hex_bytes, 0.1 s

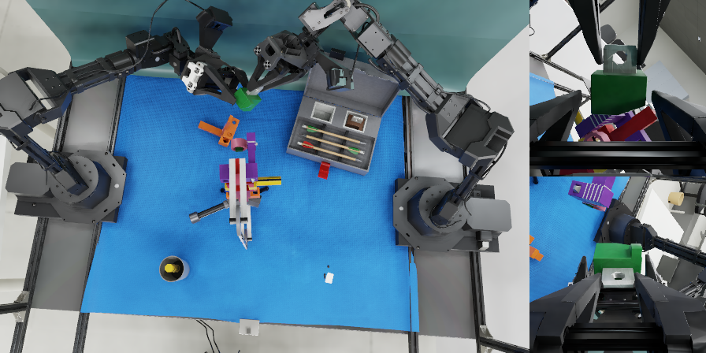R -5 649 345, -66 62 -42, -50 -78 -36, 30. L -38 678 335, 74 -16 -66, -50 -78 -37, 66. Camera 1047, 1 97 25, 100 -1 0

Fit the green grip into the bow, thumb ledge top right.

800800800800800800FFF800800800800800800010
